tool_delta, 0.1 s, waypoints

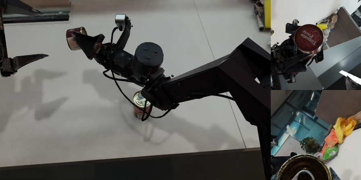R -135 406 428, -86 -21 47, 10 83 55, 53. L -206 353 386, 81 41 41, -13 -56 82, 87. Camera 609, 0 83 56, 100 0 0

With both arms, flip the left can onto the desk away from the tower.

R504492501501501499488 L518499548500499500501
